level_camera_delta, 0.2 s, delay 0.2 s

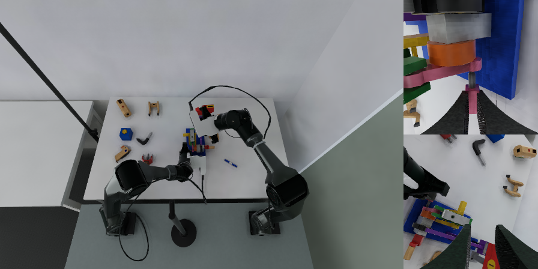R -2 715 444, -59 75 30, -36 -57 74, 26. L -68 944 443, -4 66 75, 3 75 -66, 11. Camera 980, 1 87 50, 100 -1 0

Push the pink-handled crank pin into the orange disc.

R500500500 L501493501501500499489
